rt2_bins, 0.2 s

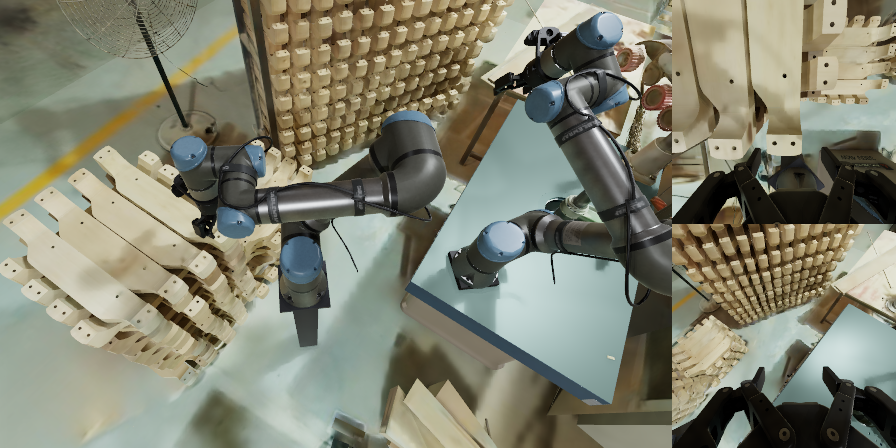R 373 -350 441, 49 1 -87, 0 -100 -1, 88. L 135 511 209, -1 0 -100, 78 -62 0, 87. Camera -395 294 1096, 49 -11 -86, -12 -99 5

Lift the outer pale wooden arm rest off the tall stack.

0 128 128 128 128 128 128 0 127 130 125 128 128 126 15
